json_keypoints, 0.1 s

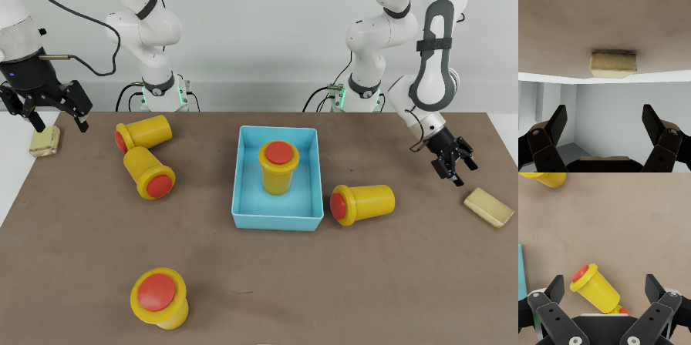R 611 -406 371, 14 6 -99, -6 -100 -7, 88. L 514 595 81, 68 60 -42, -68 73 -4, 88. Camera 1077 -23 868, -59 1 -81, 0 100 1
{"right": {"points": [595.1, -412.6, 489.9, 614.5, -352.0, 374.8, 608.3, -459.2, 367.7]}, "left": {"points": [432.2, 522.8, 131.6, 477.2, 634.3, 78.4, 550.0, 555.2, 83.0]}}

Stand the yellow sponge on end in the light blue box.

{"left": {"points": [437.7, 543.2, 109.4, 483.3, 655.1, 57.5, 554.4, 574.2, 57.4]}}
